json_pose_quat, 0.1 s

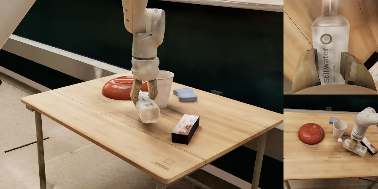R 551 -117 66, 0 0 -100, 84 -54 0, 61. Camera -244 -952 513, 64 69 -34, 73 -68 0
{"arm": {"position": [0.551, -0.117, 0.066], "rotation": [0.002, 0.878, 0.479, -0.001], "gripper": 0.061}}

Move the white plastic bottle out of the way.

{"arm": {"position": [0.554, -0.139, 0.057], "rotation": [0.001, 0.892, 0.451, -0.002], "gripper": 0.021}}
